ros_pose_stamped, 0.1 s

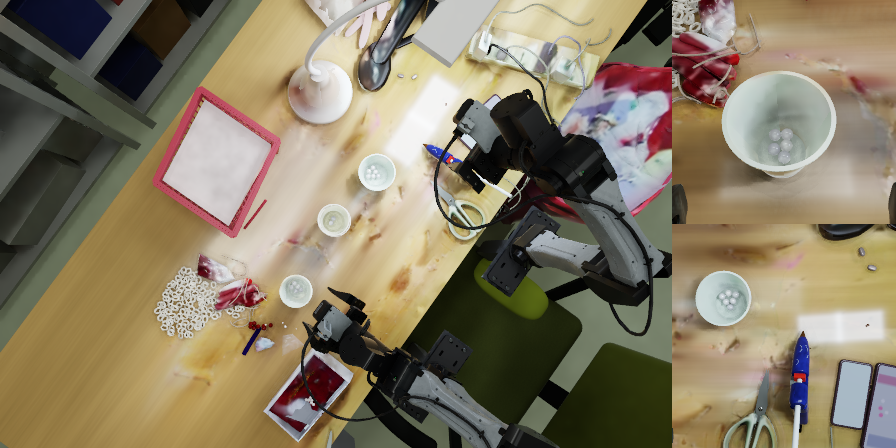R 273 -221 315, 46 1 -89, 1 -100 0, 98. L 311 197 107, 82 0 -57, 0 -100 -1, 89. Camera 362 69 1254, 3 -4 -100, -81 -58 0
right_pose: {position: {x: 0.2726, y: -0.2213, z: 0.3154}, orientation: {x: -0.971, y: -0.003, z: -0.239, w: 0.003}}
right_gripper: {position: 0.0982}
left_pose: {position: {x: 0.3112, y: 0.1969, z: 0.1071}, orientation: {x: -0.885, y: 0.003, z: -0.465, w: 0.001}}
left_gripper: {position: 0.0891}

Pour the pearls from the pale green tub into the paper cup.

left_pose: {position: {x: 0.3118, y: 0.1968, z: 0.1046}, orientation: {x: -0.886, y: 0.003, z: -0.464, w: 0.000}}
left_gripper: {position: 0.0880}
